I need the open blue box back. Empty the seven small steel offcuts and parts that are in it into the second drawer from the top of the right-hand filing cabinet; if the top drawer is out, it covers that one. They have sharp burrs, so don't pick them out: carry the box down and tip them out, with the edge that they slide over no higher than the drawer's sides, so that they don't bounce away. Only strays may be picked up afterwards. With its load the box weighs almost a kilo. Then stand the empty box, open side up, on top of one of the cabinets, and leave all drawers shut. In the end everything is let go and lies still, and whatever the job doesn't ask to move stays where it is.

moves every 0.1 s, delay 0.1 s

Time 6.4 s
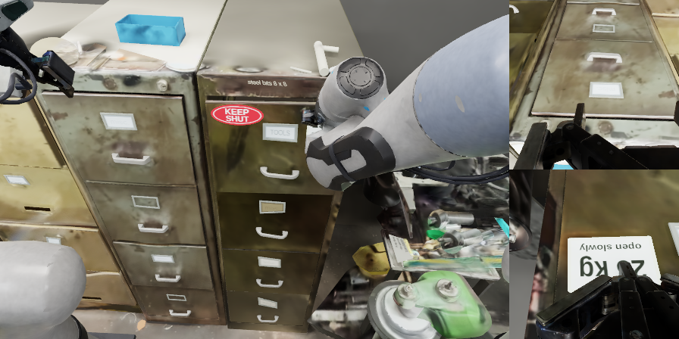C542 R544619428504572569400500506000e566525286 L404578390503587548400503500088e416538240

R502489525
R503487525
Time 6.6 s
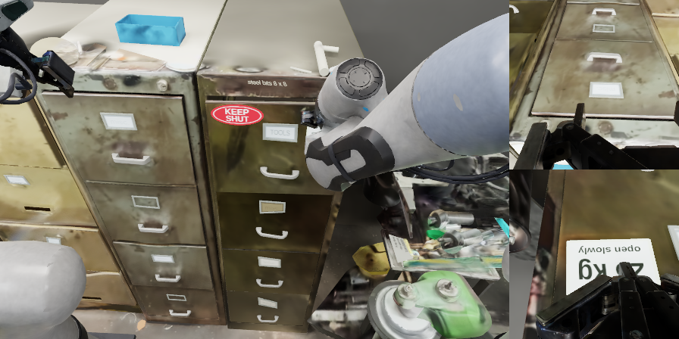C542 R544620428504572569400500506000e566525287 L404578390503587548400503500088e416538240

R504485525503499500500
R500500500500500500500
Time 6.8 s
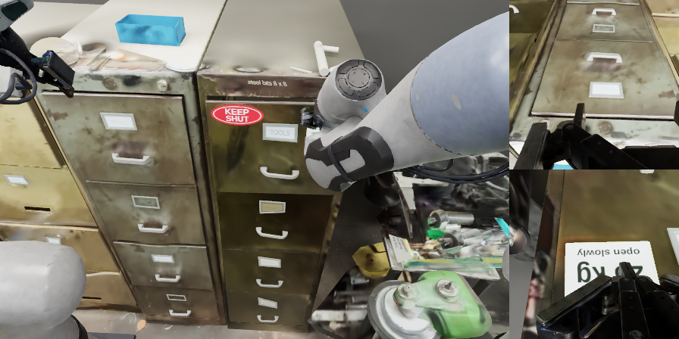C542 R543620428504573569400500506000e566525287 L404578390503587548400503500088e416538240

hold
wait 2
R500500488 L502496511499496500460
